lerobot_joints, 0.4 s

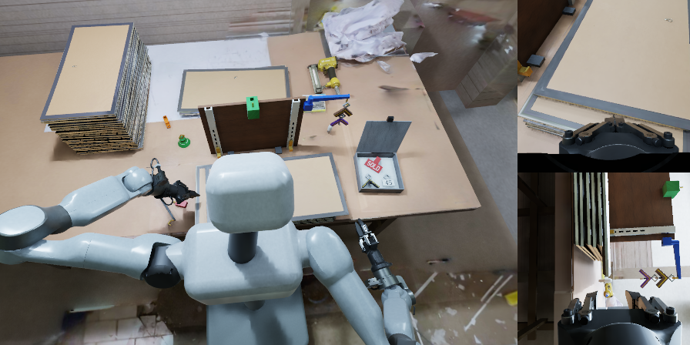R joints 33 -66 -115 101 -65 31 59, 156 -455 65, 98 19 -5, 6 -1 100, 42. L joints 80 27 -27 -126 -66 11 30, 325 180 97, 15 -60 -79, -97 -25 1, 0. Camera -193 -37 1215, 47 -3 -88, -9 -100 -1
{"right_j1.pos": 33.1, "right_j2.pos": -66.4, "right_j3.pos": -114.8, "right_j4.pos": 101.2, "right_j5.pos": -65.3, "right_j6.pos": 31.4, "right_j7.pos": 58.8, "right_grip.pos": 48, "left_j1.pos": 79.9, "left_j2.pos": 26.9, "left_j3.pos": -26.6, "left_j4.pos": -126.1, "left_j5.pos": -65.8, "left_j6.pos": 11.3, "left_j7.pos": 30.4, "left_grip.pos": 0}

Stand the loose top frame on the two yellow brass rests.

{"right_j1.pos": 32.3, "right_j2.pos": -63.8, "right_j3.pos": -118.2, "right_j4.pos": 100.9, "right_j5.pos": -65.5, "right_j6.pos": 27.5, "right_j7.pos": 61.8, "right_grip.pos": 48, "left_j1.pos": 79.9, "left_j2.pos": 26.9, "left_j3.pos": -26.6, "left_j4.pos": -126.1, "left_j5.pos": -65.8, "left_j6.pos": 11.3, "left_j7.pos": 30.4, "left_grip.pos": 0}
